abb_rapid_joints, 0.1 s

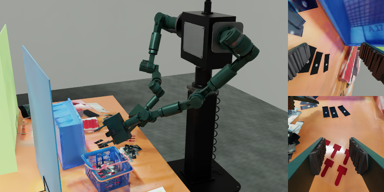R joints -66 104 35 -55 -35 64 80, 438 -10 54, 74 7 -67, 9 -100 0, 37. L joints 50 107 -76 -24 35 9 -117, 610 59 72, 72 -46 -52, 36 -39 85, 80. Camera 932 1682 911, -31 -89 -34, -94 34 0
T_ROB_R: MoveAbsJ [-65.7,104.3,34.6,-54.7,-35.5,63.6,80.1], vmax, fine, tool0;
T_ROB_R: g_MoveTo 36.7;
T_ROB_L: MoveAbsJ [49.8,106.9,-75.9,-23.7,34.8,8.8,-116.7], vmax, fine, tool0;
T_ROB_L: g_MoveTo 80.0;

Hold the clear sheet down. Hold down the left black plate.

T_ROB_R: MoveAbsJ [-65.3,104.8,34.8,-51.8,-36.1,61.0,80.8], vmax, fine, tool0;
T_ROB_R: g_MoveTo 21.6;
T_ROB_L: MoveAbsJ [46.4,108.8,-85.1,-18.3,43.0,6.3,-116.9], vmax, fine, tool0;
